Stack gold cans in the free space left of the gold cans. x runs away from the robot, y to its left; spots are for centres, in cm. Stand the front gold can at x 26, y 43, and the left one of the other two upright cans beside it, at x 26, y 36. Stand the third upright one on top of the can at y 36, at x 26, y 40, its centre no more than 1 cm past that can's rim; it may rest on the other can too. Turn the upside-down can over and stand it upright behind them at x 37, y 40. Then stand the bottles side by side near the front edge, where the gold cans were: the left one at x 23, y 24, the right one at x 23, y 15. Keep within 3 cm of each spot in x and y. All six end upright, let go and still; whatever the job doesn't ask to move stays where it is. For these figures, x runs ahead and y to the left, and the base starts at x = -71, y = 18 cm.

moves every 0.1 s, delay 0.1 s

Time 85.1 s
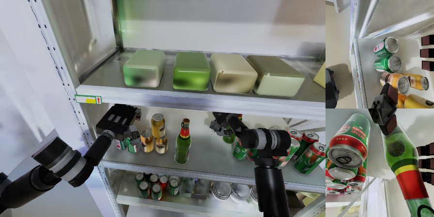C536 R592640402488593535570483570089e586641283 L464631378580550533548480415105e373627306 E500536

R505504499
R505502502500500500489
R506502504500500500489
R505502503
R504502503
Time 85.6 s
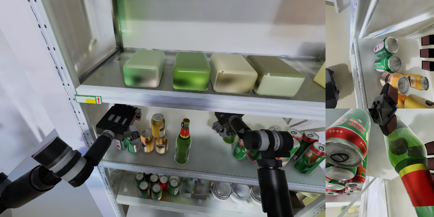C536 R595642402488593535569483570078e589642283 L464631378580550533548480415105e373627306 E500536

R503501502
R501500501500500500467
R500500500500500500467
R500500500500500500495
hold
